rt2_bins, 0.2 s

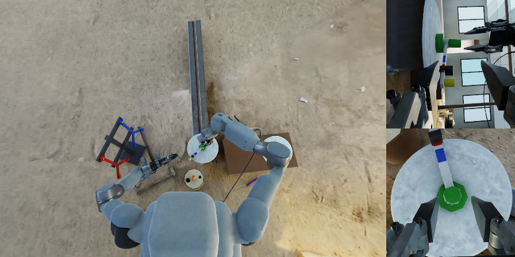R 459 -79 229, -15 27 -95, 87 50 1, 39. L 395 104 182, 43 -90 8, -4 7 100, 46. Camera 79 -26 1516, 36 1 -93, 0 -100 -1

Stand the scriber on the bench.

0 126 131 116 129 129 128 158 128 128 128 128 128 128 137
